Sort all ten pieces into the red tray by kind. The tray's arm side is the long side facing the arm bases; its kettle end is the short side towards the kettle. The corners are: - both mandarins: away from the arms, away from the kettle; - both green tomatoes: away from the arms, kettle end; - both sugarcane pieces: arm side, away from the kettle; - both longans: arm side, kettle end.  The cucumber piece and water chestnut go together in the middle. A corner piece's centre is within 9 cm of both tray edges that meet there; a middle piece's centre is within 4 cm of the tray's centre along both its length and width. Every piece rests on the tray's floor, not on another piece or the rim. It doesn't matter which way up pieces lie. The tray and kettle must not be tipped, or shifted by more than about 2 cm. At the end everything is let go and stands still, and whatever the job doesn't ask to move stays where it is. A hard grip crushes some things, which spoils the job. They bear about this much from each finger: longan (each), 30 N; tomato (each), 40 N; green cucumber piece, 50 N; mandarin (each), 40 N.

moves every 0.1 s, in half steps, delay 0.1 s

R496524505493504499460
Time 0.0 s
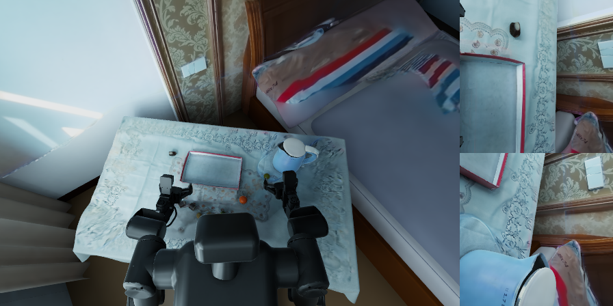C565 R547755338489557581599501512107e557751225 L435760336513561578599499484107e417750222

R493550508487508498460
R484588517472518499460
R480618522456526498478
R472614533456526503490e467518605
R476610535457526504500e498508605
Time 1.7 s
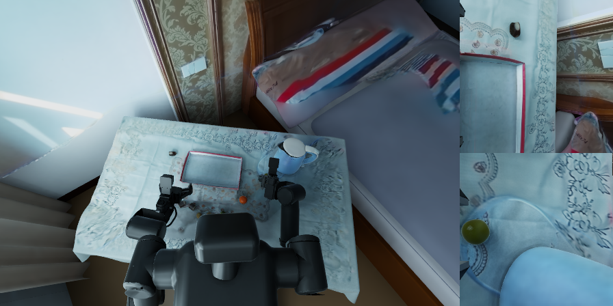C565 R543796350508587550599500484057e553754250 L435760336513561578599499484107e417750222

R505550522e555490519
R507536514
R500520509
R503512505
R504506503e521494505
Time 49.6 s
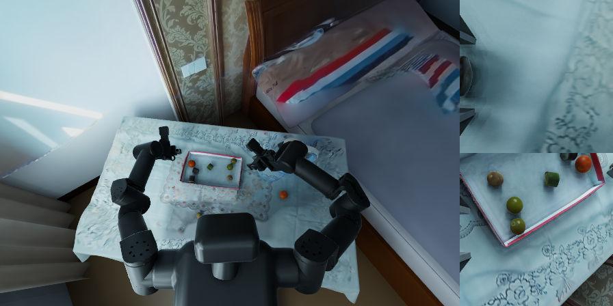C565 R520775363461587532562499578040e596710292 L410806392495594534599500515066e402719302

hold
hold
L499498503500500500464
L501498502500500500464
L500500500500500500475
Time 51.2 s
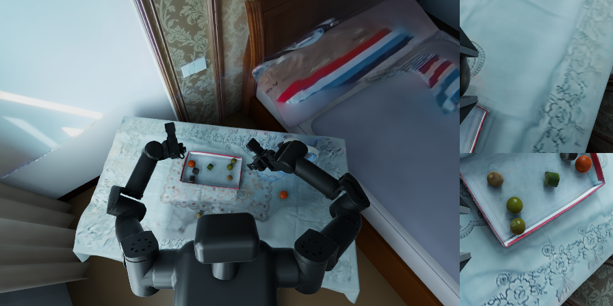C565 R520775363461587532562499578040e596710292 L430786382490594534597501524041e400727293

L629504431499488498490e558570461
L630504430500488496490
L627514432501490497490
L625526433499490498490
L593558449499494498490
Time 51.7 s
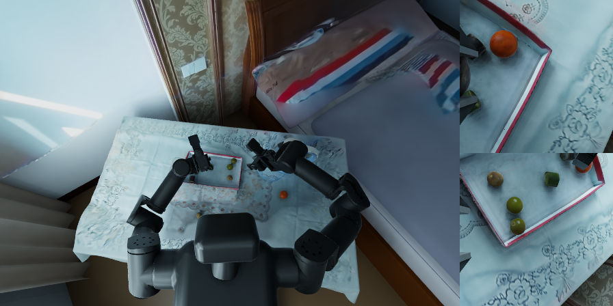C565 R520775363461587532562499578040e596710292 L463789365489594532593499537041e411740285

L550584470
L522580482
L508564489
L499534498
L500518496e497494506
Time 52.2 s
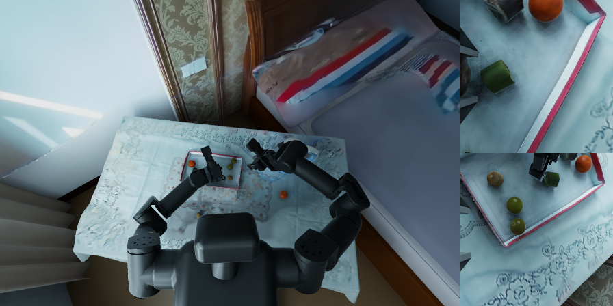C565 R520775363461587532562499578040e596710292 L469804362487594533593500537041e415742285

L502506499e496492509
hold
hold
hold
L497502499498498501514
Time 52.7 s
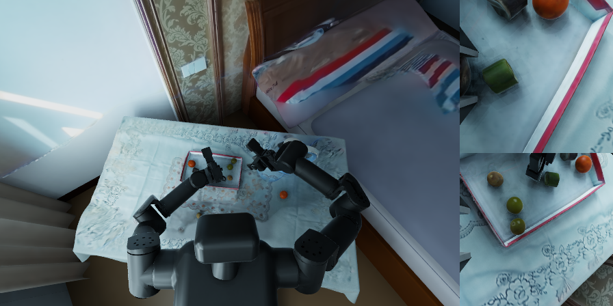C565 R520775363461587532562499578040e596710292 L469805361487594532593500536041e414741285

L497502499498498501510
L500500500500500500507
L503498501
hold
hold
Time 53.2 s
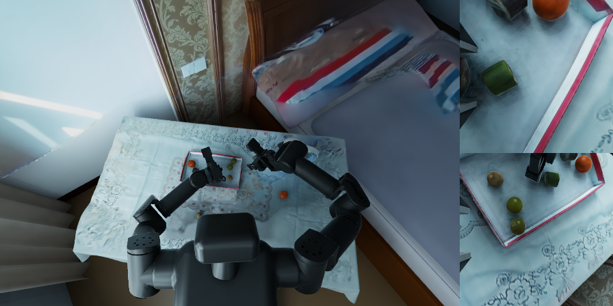C565 R520775363461587532562499578040e596710292 L469806361487594532593500537050e414741285

L500476500
L500452500
L495428478499506498500
L486416451496512497500
L476442415495522498500
L469466392495528498500
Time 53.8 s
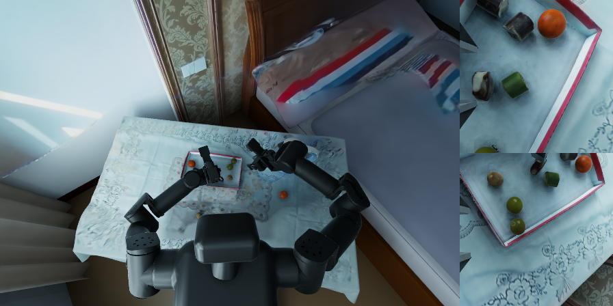C565 R520775363461587532562499578040e596710292 L467791353490595530595500531050e405738284

L466488374490532498500
L468496370490536498500
L468500370488536499500
L466498369487534500500e426450453
L467502377489528501500e435448457
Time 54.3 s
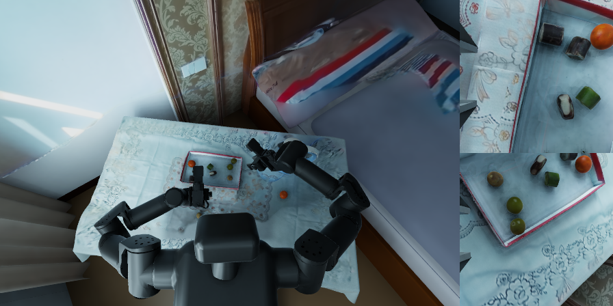C565 R520775363461587532562499578040e596710292 L459788322499597523600500502050e383729273

L468504383492524502500
L478512414494518501500
L487520444496512500500
L493514474
L498504488
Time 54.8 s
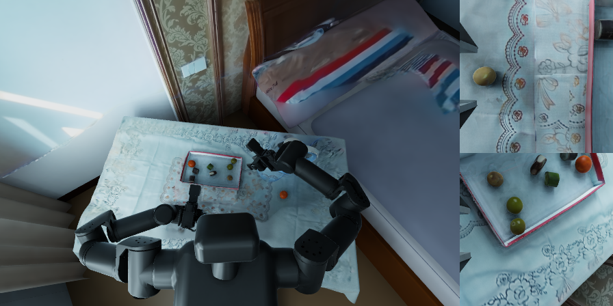C565 R520775363461587532562499578040e596710292 L453790301502598518599500486050e373721264

hold
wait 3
L499522503
L499544507
L500564509
L501572511
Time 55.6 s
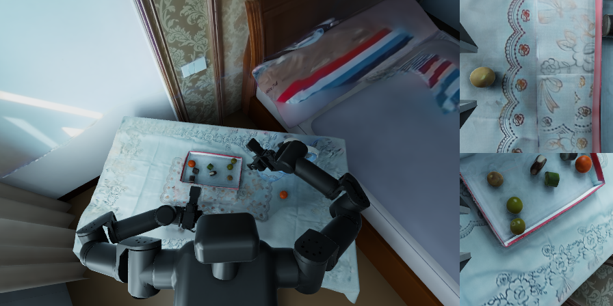C565 R520775363461587532562499578040e596710292 L453798302503598519599500485050e374722264

L501558506
L502542504
L504524503
L502514499
L502506499
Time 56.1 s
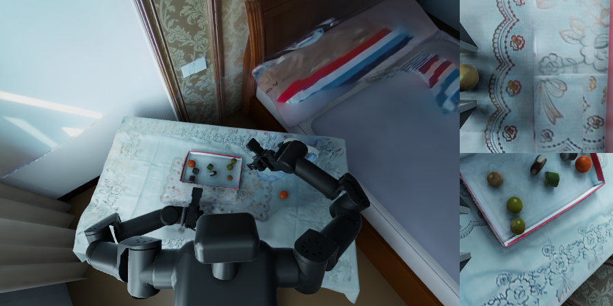C565 R520775363461587532562499578040e596710292 L453807303502598518599501485050e377726264

hold
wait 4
L500500500500500500494
L500500500500500500494
L500500500500500500488
L500500500500500500488
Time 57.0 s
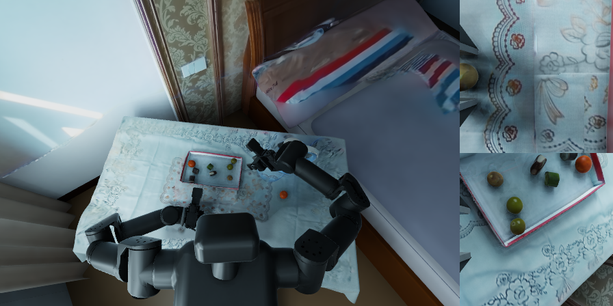C565 R520775363461587532562499578040e596710292 L453808303502598518599500485044e377726264

L500500500500500500488
L500500500500500500488
L500500500500500500488
L500500500500500500488
L500500500500500500491
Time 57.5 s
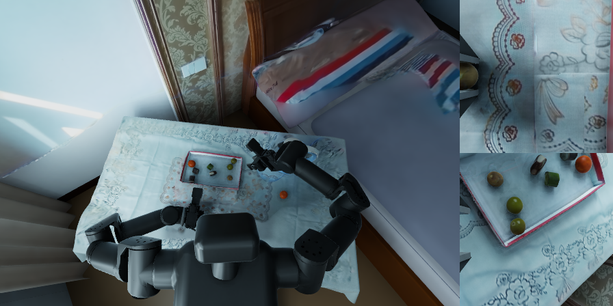C565 R520775363461587532562499578040e596710292 L453808303502598518599500485028e377726264

L500500500500500500494
L500500500500500500494
L500472500500500500504
L500442500
L515410524
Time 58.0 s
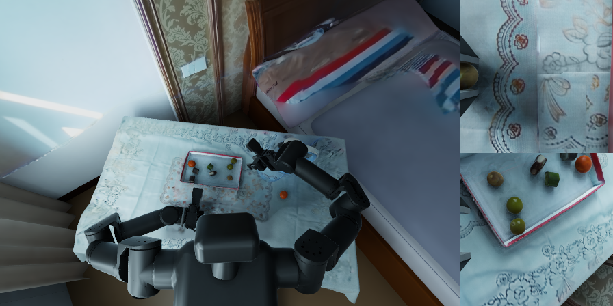C565 R520775363461587532562499578040e596710292 L453804302502599517599500485028e377726265

L530392541
L568420579
L594458607
L604482617
L603492615e602504609
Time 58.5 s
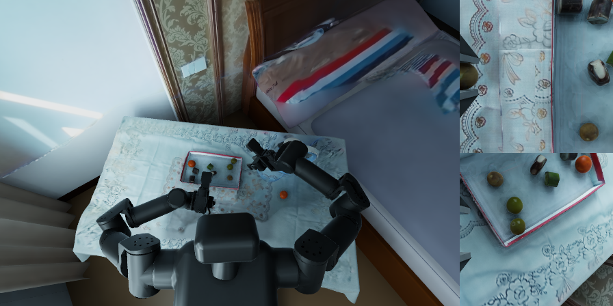C565 R520775363461587532562499578040e596710292 L468788318502599517599500485028e388729279

L601504612e602484605
L596512615
L570550583
L544584554
L513586520
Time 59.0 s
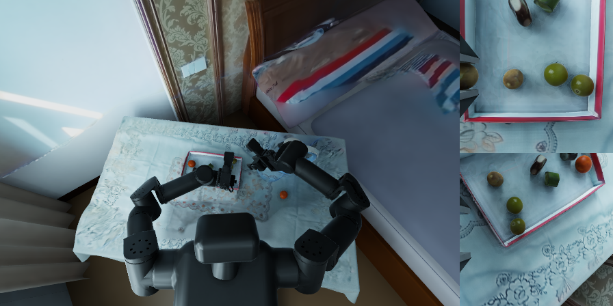C565 R520775363461587532562499578040e596710292 L491795342503598518599499485028e413729299

L500564504e519500506
L497538499e505496506
L497514504
L500502504
L500500504
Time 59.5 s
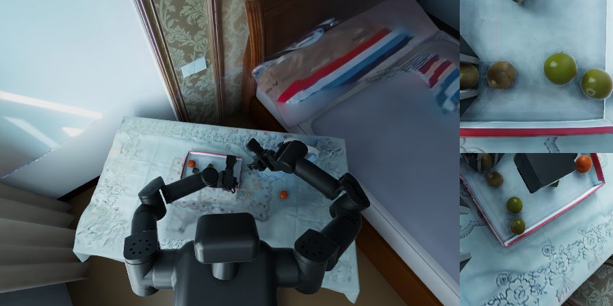C565 R520775363461587532562499578040e597710292 L492807343502598517599500485028e418730300

L499500503
L499500503
hold
L497498504
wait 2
R518504486498500496527 L499500503500500500514
R537506472497500495527 L499500503500500500510
R568512444493500490518 L498500501500500500507
R588516427489500488505
